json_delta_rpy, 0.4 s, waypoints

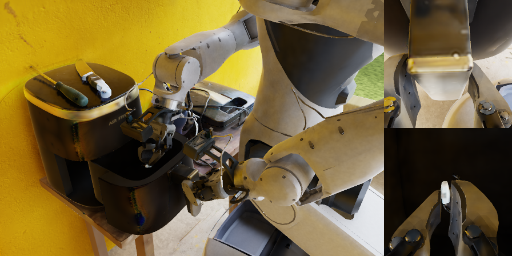R 265 298 130, 0 47 -88, 100 1 0, 6. L 125 302 129, 85 5 -52, 5 -100 0, 42. Camera -204 737 619, 52 -68 -52, -80 -61 0

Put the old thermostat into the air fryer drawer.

{"right": {"position": {"x": -0.3, "y": 8.0, "z": -39.8}, "rotation": {"roll": -0.2, "pitch": 0.4, "yaw": -0.2}, "grip": 0.00}, "left": {"position": {"x": 0.2, "y": 0.0, "z": 0.0}, "grip": 0.00}}
